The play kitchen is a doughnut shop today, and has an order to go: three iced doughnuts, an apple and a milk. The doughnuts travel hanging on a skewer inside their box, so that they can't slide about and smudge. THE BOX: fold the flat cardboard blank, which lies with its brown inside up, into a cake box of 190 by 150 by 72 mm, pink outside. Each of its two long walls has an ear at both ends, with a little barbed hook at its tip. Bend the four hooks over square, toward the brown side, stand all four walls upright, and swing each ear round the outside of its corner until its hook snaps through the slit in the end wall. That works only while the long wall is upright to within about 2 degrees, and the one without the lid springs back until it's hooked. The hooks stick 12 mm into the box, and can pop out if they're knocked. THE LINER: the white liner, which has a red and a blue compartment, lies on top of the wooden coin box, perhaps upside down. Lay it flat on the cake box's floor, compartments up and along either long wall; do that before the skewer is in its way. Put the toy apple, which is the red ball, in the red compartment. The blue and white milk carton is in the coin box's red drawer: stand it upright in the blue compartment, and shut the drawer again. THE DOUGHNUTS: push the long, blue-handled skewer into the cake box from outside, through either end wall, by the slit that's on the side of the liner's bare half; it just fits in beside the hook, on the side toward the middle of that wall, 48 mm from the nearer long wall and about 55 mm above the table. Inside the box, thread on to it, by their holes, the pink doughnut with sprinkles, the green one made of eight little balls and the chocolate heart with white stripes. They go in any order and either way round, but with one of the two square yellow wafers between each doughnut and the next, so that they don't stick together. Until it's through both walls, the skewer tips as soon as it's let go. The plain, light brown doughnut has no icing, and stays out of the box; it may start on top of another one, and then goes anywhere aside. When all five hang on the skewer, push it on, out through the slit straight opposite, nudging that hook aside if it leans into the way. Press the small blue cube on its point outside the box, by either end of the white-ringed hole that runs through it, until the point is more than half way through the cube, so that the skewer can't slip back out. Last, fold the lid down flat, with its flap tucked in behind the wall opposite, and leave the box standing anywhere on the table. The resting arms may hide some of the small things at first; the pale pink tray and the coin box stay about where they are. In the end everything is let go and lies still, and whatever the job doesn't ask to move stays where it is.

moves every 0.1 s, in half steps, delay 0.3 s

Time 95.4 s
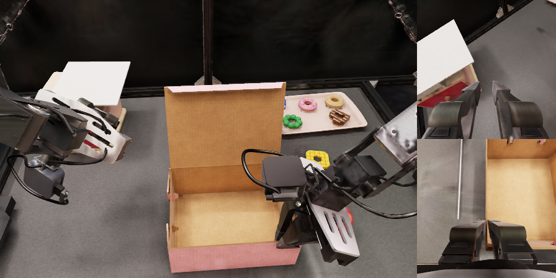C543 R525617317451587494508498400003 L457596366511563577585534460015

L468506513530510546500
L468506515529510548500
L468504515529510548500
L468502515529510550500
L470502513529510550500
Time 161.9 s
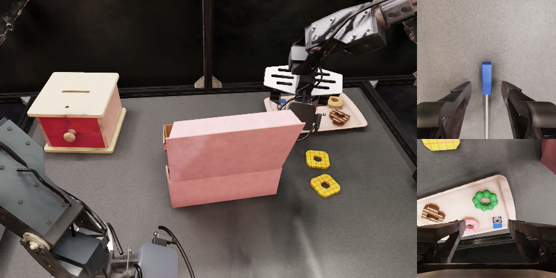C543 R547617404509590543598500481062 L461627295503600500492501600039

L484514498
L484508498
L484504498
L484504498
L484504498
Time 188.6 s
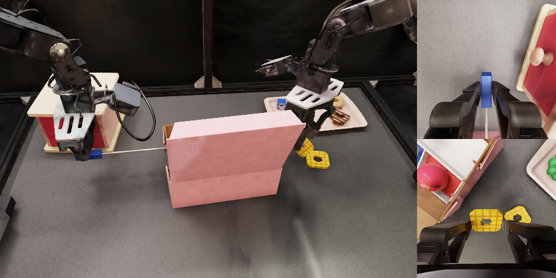C543 R543613369487598486436481425046 L441617363501600500485500599014

R453476517518476535490
R451476517519476533490
R451478517519476533490
R451480515520478536490
R449482514518478535490
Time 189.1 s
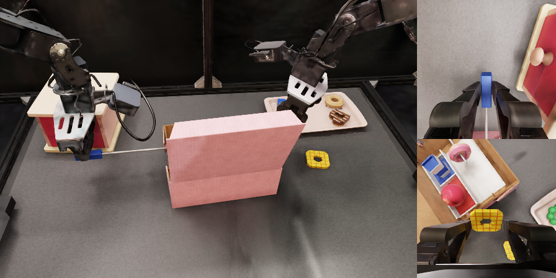C543 R533609373465594495459480411045 L441617363501600500485500599014

R450482512518480535490
R450486512516480535490
R449494508516480535490
R451500508514482534490
R451512507513486532490
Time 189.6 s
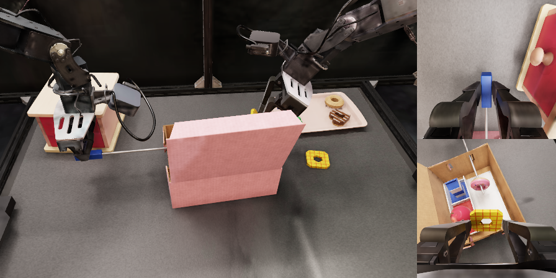C543 R521605374443582498485487402045 L441617363501600500485500599014

R453524507509488529490
R468550506502498519490
R481566510496508509490
R494554509493510502490
R499540506494508501490
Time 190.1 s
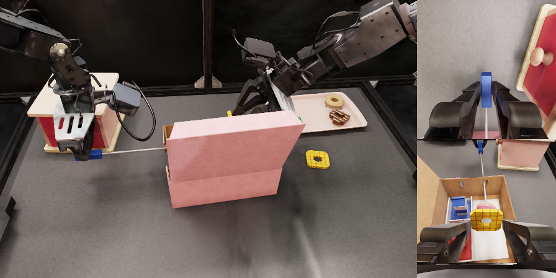C543 R510607374426567495508502400045 L441617363501600500485500599014

R501532502494506501490
R492522498
R481510495
R473500493
R468494496
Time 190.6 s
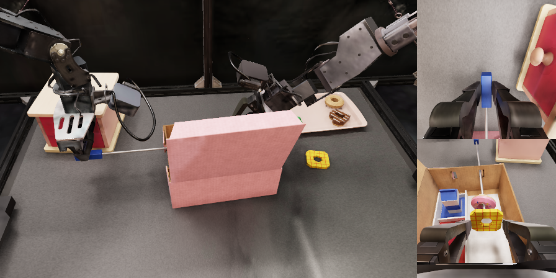C543 R508618375424565497505500400045 L441617363501600500485500599014

R473492502
R481492502
R483490502
R483490502
R481492502
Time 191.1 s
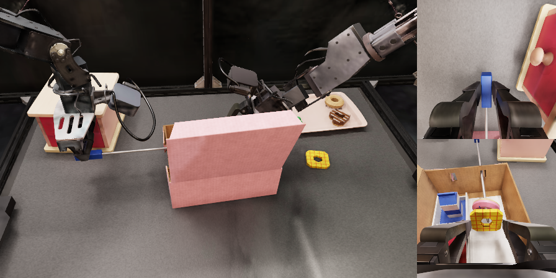C543 R504619373425566496504499400045 L441617363501600500485500599014

R481490502
R481490502
R483490502
R487490501
R491490502
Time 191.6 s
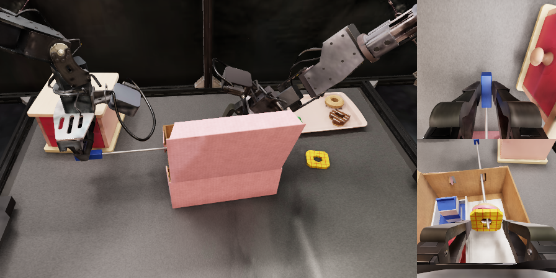C543 R501619373425566496504499400045 L441617363501600500485500599014

R493490502
R493490504
R493490502
R495492503
R498494501
R498494501
R500496502
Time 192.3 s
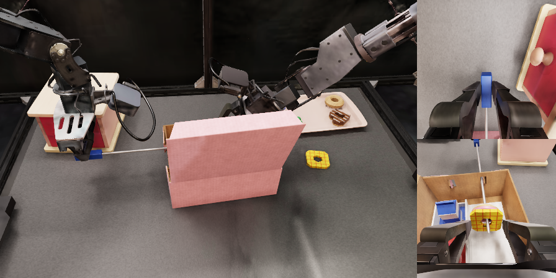C543 R500619373425566496504499400045 L441617363501600500485500599014

R500496502
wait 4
R500498502502500500514
R500500502502500500508
R500500502500500500507
hold
R510472500
R516440502
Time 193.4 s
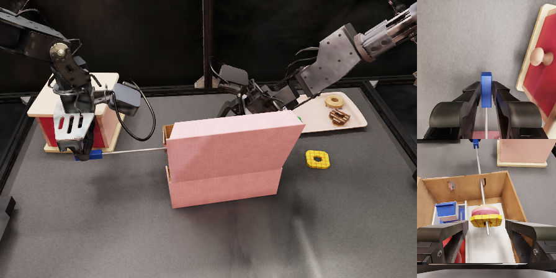C543 R500619373424565496504499400054 L441617363501600500485500599014

R533424510502498499500
R548432516505494495500
R571464528511488482500
R584490535515482471500
R567506529515486473500
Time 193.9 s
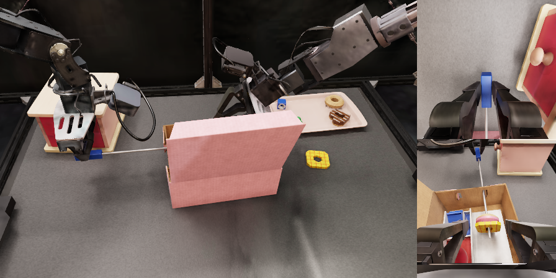C543 R502608373424565495504498400053 L441617363501600500485500599014

R567512529517484471500
R573512530518482469500
R557508526512486476500
R560510533512486476500
R565510537515484473500
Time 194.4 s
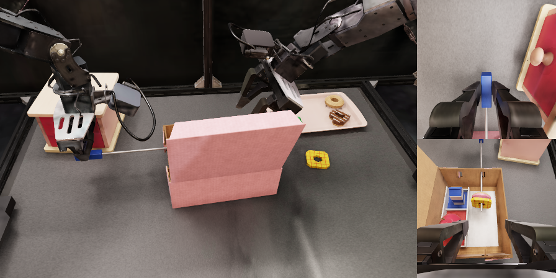C543 R516604378437577493516505401053 L441617363501600500485500599014

R552506531512488478500
R556506532512488476500
R565508537513486472500
R552506531512490478500
R554506532512488478500
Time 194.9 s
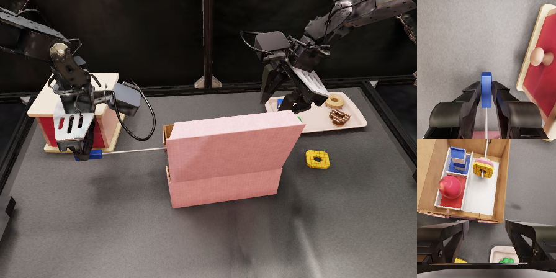C543 R529606383453588494530509405053 L441617363501600500485500599014

R564510532514484475500
R553508529512488478500
R558510533512488476500
R566512535513484472500
R553510529510488478500
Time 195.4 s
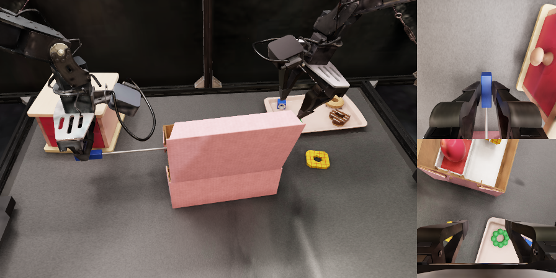C543 R541607388471596498543511410053 L441617363501600500485500599014

R558512531512488476500
R566512533513484472500
R555512526510488478500
R564516526511486474500
R574520526512482470500
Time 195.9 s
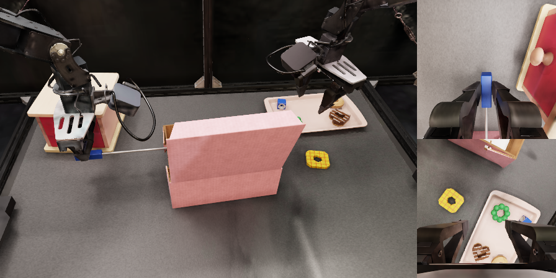C543 R553609394488599505555511417053 L441617363501600500485500599014

R563520522508486475500
R565520522508488475500
R567520523511486474500
R563520520509486473500
R556522516505490479500
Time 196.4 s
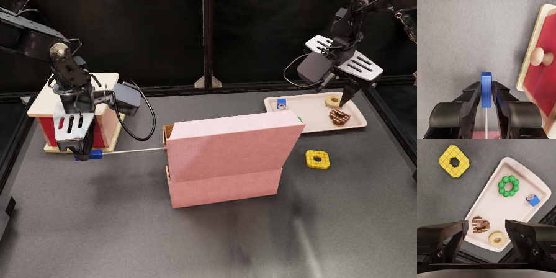C543 R565610400504599514565508425053 L441617363501600500485500599014

R548522514504492483500
R542520512503494486500
R537520509500496490500
R532518506500498492500
R528516505500498492500
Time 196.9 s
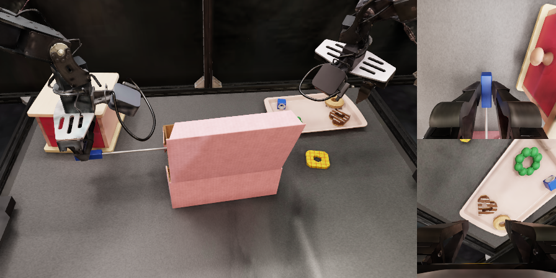C543 R575612404516596521572503431053 L441617363501600500485500599014

R524516504500496492500
R524514502499498494500
R524516502499498494500
R524514504499498494500
R520516501498498493500
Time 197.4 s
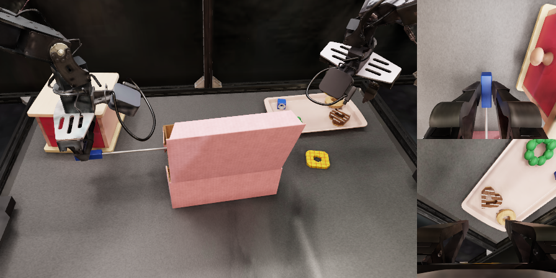C543 R579613406519595524574502433053 L441617363501600500485500599014

R517514498498498493500
R513514497
R511514497
R512514495
R512514495
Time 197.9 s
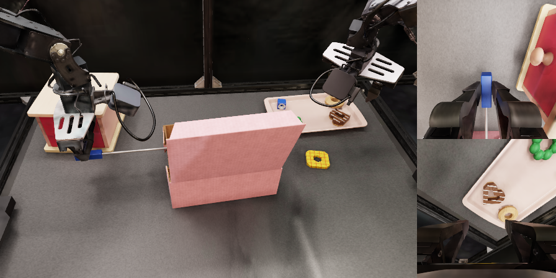C543 R581613407521595525575501434053 L441617363501600500485500599014

R509512496
R507510498
R502506500
hold
hold
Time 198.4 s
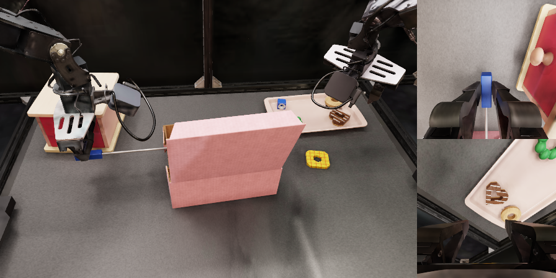C543 R582614406522594524575500434053 L441617363501600500485500599014

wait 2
R483522502500502500500
R470538505
R459540508500504502500
R459530508
R467524508
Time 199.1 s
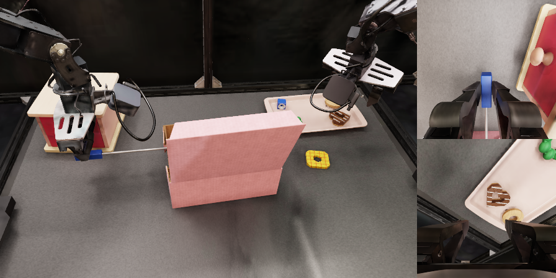C543 R582617406524594523574498433053 L441617363501600500485500599014

R478522505
R482518506
R485514502
R487508501
R490508500
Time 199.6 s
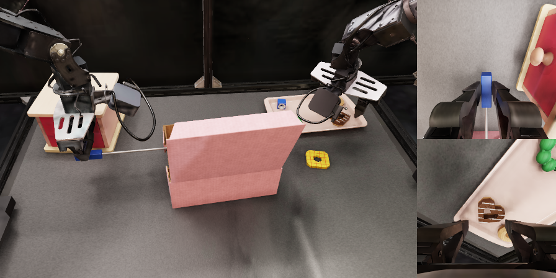C543 R578625407524595522573497431053 L441617363501600500485500599014

R490508498
R492510498
R493510496
R493510496
R495508497
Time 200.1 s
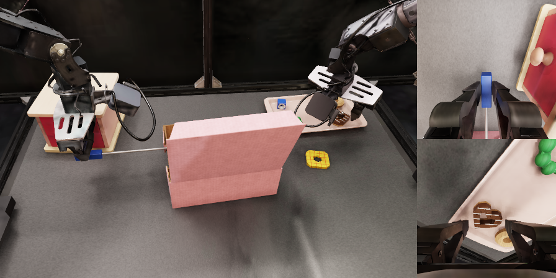C543 R577628408523595522573498432053 L441617363501600500485500599014

R495502497
R493500496
R495498497
R495498497
R495498497
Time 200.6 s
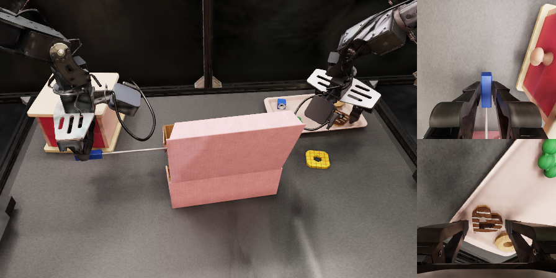C543 R577630408523595522573498432053 L441617363501600500485500599014

R495498497
R494498499
hold
hold
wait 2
R498498500502500500460
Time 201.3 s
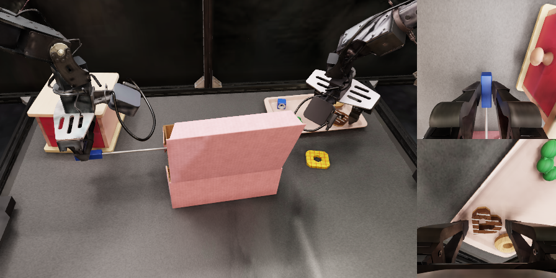C543 R576630407523595523573498432053 L441617363501600500484500599014

R500498500502500500460
R500500500500500500460
R500500500500500500460
R500498500500500500460
R495472497
R487444493500502502490
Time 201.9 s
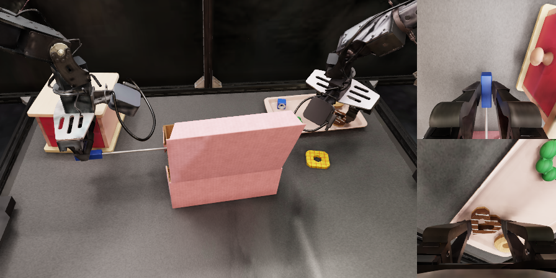C543 R576630407523595523573499432042 L441617363501600500484500599014

R463432485494508515490
R443434482491514527490
R433448477488518534490
R428456476487518538490
R424460473485520537490
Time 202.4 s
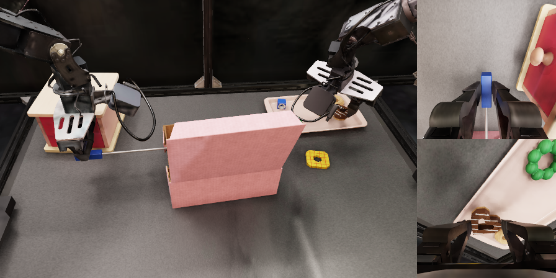C543 R574623405520596520571500429042 L441617363501600500484500599014

R424462475484520539490
R422464475486520540490
R422464475486520540490
R420466474486522540490
R417468476486522540490
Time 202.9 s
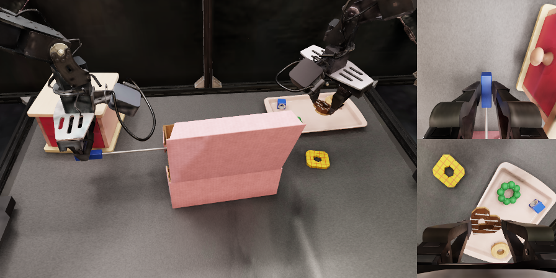C543 R560615398497600506558507419042 L441617363501600500484500599014

R418468474486520540490
R418470474484522539490
R418472472484522539490
R421476470484522539490
R422480466484520539490
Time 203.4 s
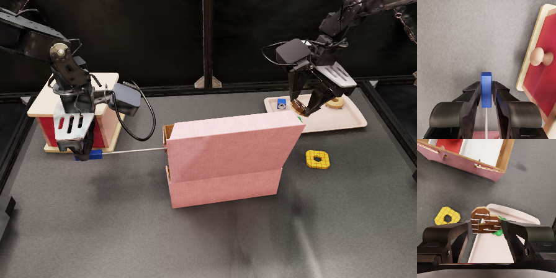C543 R545610391471596498542511410042 L441617363501600500484500599014

R424484467483522537490
R424486467483522537490
R425492469483522537490
R425498469481522536490
R425502469479524536490
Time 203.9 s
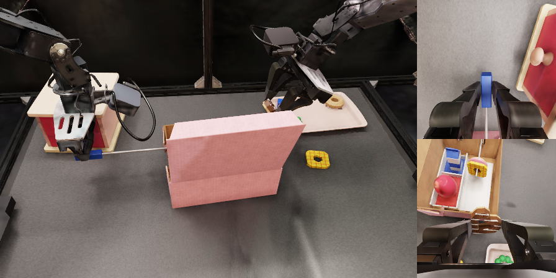C543 R528605385444583494525510404042 L441617363501600500484500599014

R429516470480524532490
R432530473481522528490
R453554482486516517490
R473570491488512507490
R488556499491508502490
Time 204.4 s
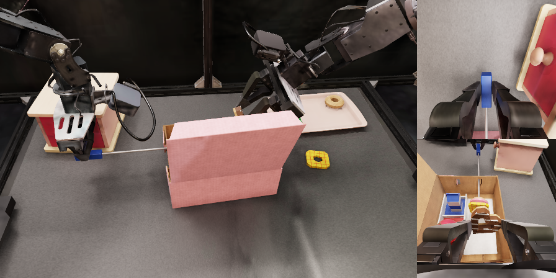C543 R512605378423564495510505401042 L441617363501600500484500599014

R494540499493506502490
R496532499
R484522496
R473510493
R467500492
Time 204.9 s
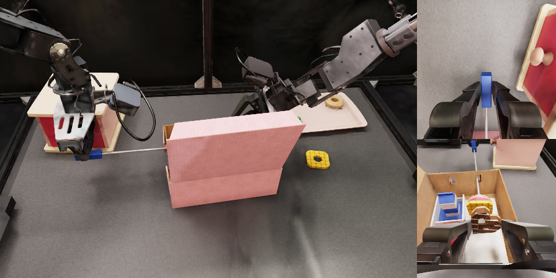C543 R508616376420560497504501400042 L441617363501600500484500599014

R464494495
R467494498
R475494500
R479492501
R479492501
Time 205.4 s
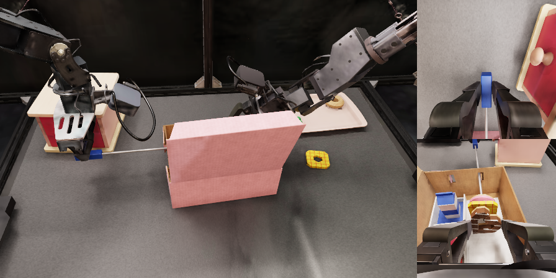C543 R504619375421561496504500400042 L441617363501600500484500599014

R477492501
R477494501
R477494501
R479492501
R484492500
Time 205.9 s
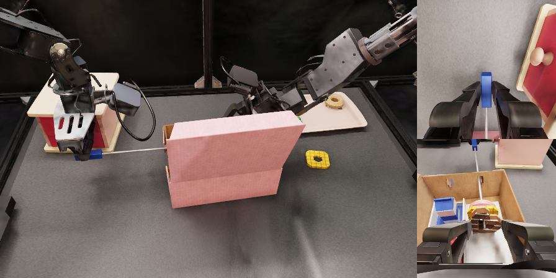C543 R502619374421561497504499400042 L441617363501600500484500599014

R488492499
R487492501
R489492501
R489492501
R492494500
R494496499
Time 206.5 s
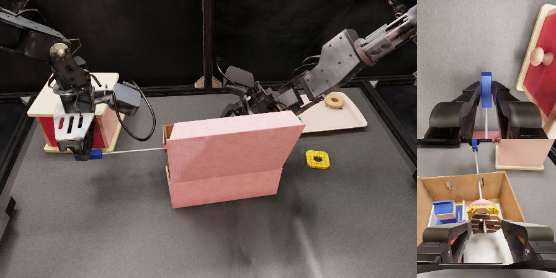C543 R500619374421561497504500400042 L441617363501600500484500599014

R496496501
hold
hold
hold
hold
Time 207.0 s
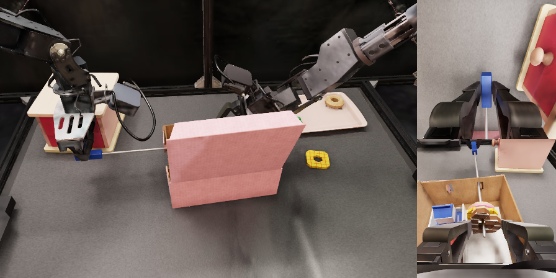C543 R499618375420560497504499400042 L441617363501600500484500599014

R500500500500500500514
R500502500500500498508
R500500500500498500506
hold
R508474502
R517446504
R525420514502500499500
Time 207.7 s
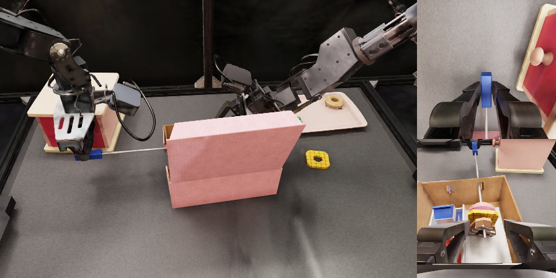C543 R499618374420560496504499400049 L441617363501600500484500599014

R534416523507498498500
R544436538517488490500
R551454545523480481500
R552468550529476476500
R550470547530472477500
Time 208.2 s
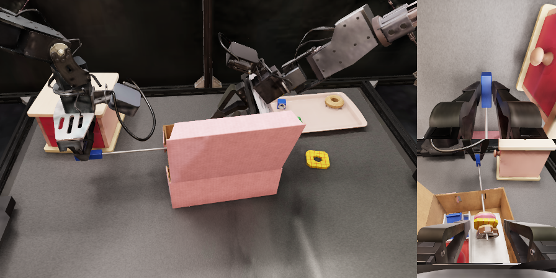C543 R502607374421561494506498400049 L441617363501600500484500599014

R553474544530472477500
R554474542529474476500
R556476541529476476500
R556476539529476476500
R556478530528476478500
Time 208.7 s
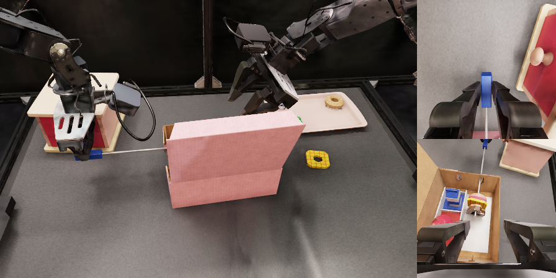C543 R512602381435575491527511404049 L441617363501600500484500599014

R559478527526476478500
R561482521526476478500
R560484515526476478500
R560488507526476478500
R560492500527476476500
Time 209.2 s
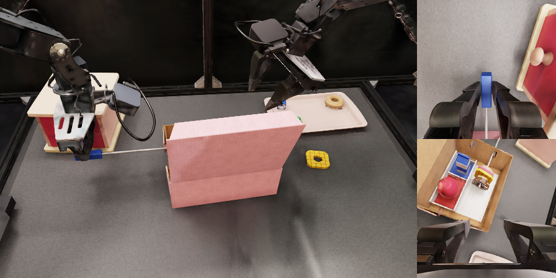C543 R524599385453588494550521416049 L441617363501600500484500599014

R559502486525474475500
R557512477525472475500
R554518474525472475500
R550520471525472473500
R546526470525474473500
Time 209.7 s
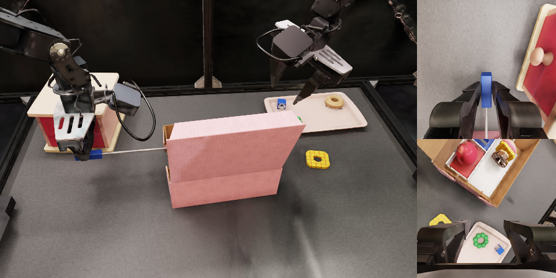C543 R536597385470595504569525432049 L441617363501600500484500599014

R545532468523474473500
R539538468523474473500
R536542470523474473500
R531546473525472473500
R529552476525472473500
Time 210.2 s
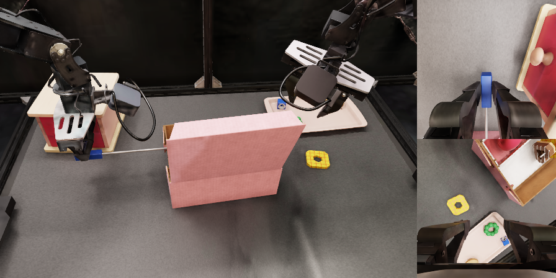C543 R546602378487598517586520452049 L441617363501600500484500599014

R525558481523472473500
R520558486521474474500
R516546492515480479500
R514540495512486484500
R511536499509490490500
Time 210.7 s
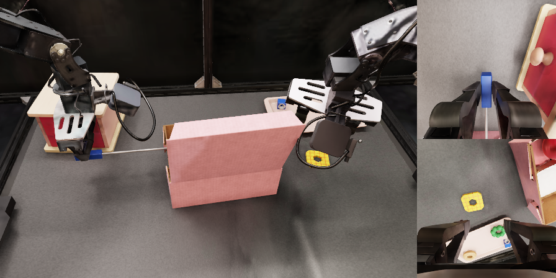C543 R551611373499594533596510473049 L441617363501600500484500599014

R509534498506492491500
R511532499504492491500
R513528499504494491500
R511524499504494493500
R511524499504494493500
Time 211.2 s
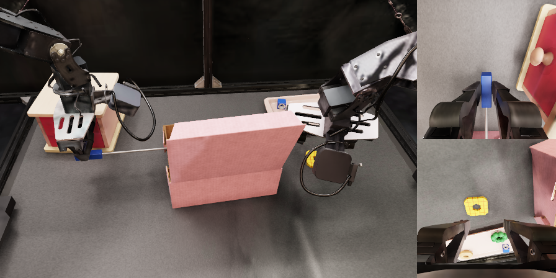C543 R551617371504592540598504482049 L441617363501600500484500599014

R511524499504494493500
R510522500504494493500
R511518499501496494500
R511514499
R511512499
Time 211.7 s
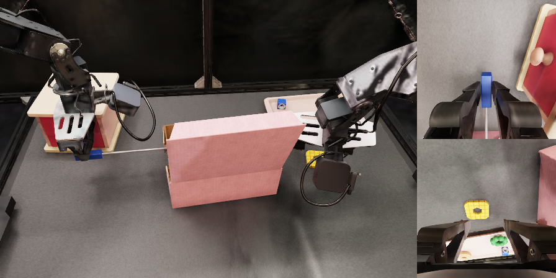C543 R552620371505590543599501485049 L441617363501600500484500599014

R511512499
R510512500
R506508499
R506504499
R504502501
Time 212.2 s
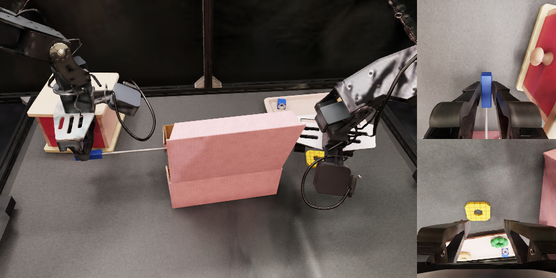C543 R552622371506590543599500486049 L441617363501600500484500599014

hold
hold
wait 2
R512504517500500500511
R523508530500500500511
R530508536500502500506
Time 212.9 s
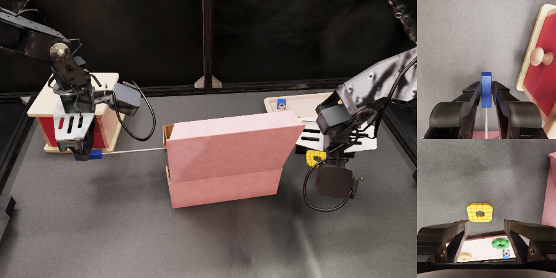C543 R553622371506590543599499487049 L441617363501600500484500599014

R518512527
R507518512
R502522507
R503522505
R505518505
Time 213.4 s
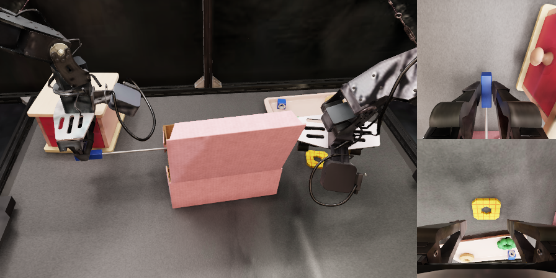C543 R556625375506590543599499487059 L441617363501600500484500599014

R505516505
R505514505
R505514505
R503514505
R505510505
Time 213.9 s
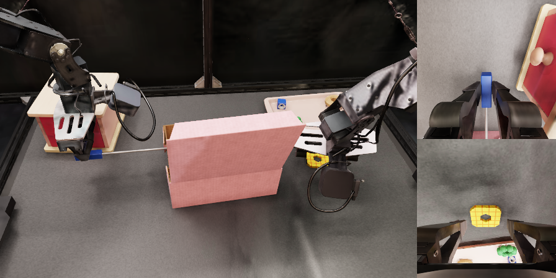C543 R556629375506590543599499488059 L441617363501600500484500599014

R505506505
R507504506
R505502505
R505500505
R504500507
